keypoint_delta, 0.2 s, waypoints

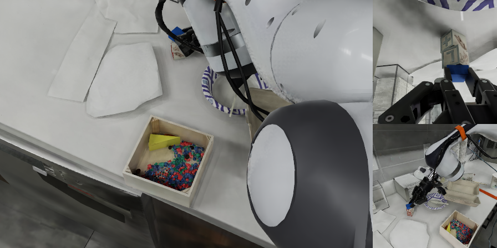R -5 721 613, -52 72 46, -66 0 -75, 26. Camera 799, 0 88 48, 100 0 0

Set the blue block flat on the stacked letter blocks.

R500500500515500517485500483
